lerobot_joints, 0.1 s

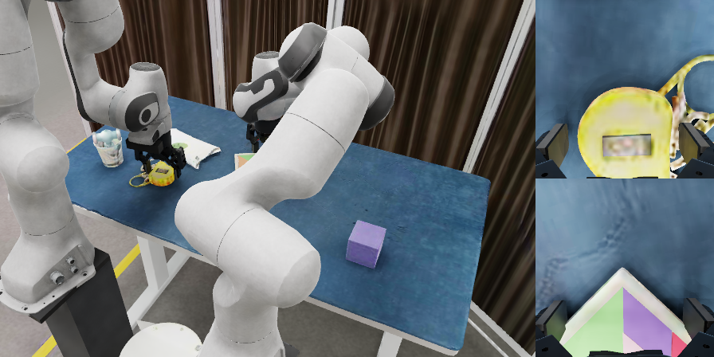R joints -14 54 45 -99 -49 131 20, 586 29 9, -1 -1 -100, -20 -98 1, 85. L joints -16 7 12 -163 -8 170 126, 356 242 23, 0 0 -100, -23 97 0, 81. Camera -407 -507 856, 68 36 -64, 48 -88 1
{"right_j1.pos": -13.8, "right_j2.pos": 53.6, "right_j3.pos": 44.5, "right_j4.pos": -99.4, "right_j5.pos": -48.5, "right_j6.pos": 131.0, "right_j7.pos": 20.1, "right_grip.pos": 100, "left_j1.pos": -15.7, "left_j2.pos": 7.4, "left_j3.pos": 12.2, "left_j4.pos": -162.9, "left_j5.pos": -8.1, "left_j6.pos": 170.0, "left_j7.pos": 126.0, "left_grip.pos": 95}

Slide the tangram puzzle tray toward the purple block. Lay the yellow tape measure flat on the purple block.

{"right_j1.pos": -15.1, "right_j2.pos": 51.2, "right_j3.pos": 44.9, "right_j4.pos": -104.4, "right_j5.pos": -49.4, "right_j6.pos": 133.5, "right_j7.pos": 22.5, "right_grip.pos": 100, "left_j1.pos": -15.4, "left_j2.pos": 7.6, "left_j3.pos": 12.0, "left_j4.pos": -162.9, "left_j5.pos": -8.1, "left_j6.pos": 170.2, "left_j7.pos": 126.2, "left_grip.pos": 47}
